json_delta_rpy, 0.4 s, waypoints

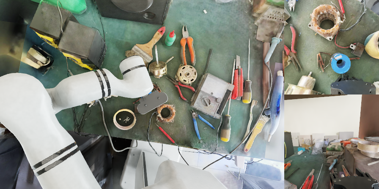R 421 -330 148, 93 24 -27, 25 -97 0, 64. L 290 269 13, -1 0 -100, -72 69 1, 3. Camera 235 240 692, 5 0 -100, 31 -95 2

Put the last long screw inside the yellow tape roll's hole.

{"left": {"position": {"x": -122.7, "y": 4.8, "z": 83.0}, "rotation": {"roll": 3.4, "pitch": 6.3, "yaw": 8.6}, "grip": 0.00}}
